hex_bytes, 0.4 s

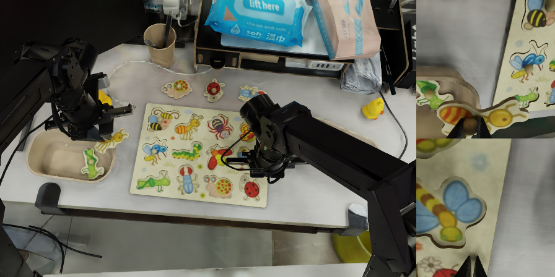R 135 831 283, -1 100 0, 100 1 1, 0. L -200 754 333, 20 98 -9, 98 -19 10, 11. Camera 850, 2 91 40, 100 -2 0

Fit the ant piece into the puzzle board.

800800800800800800FFF893A718A28F488B600FFF
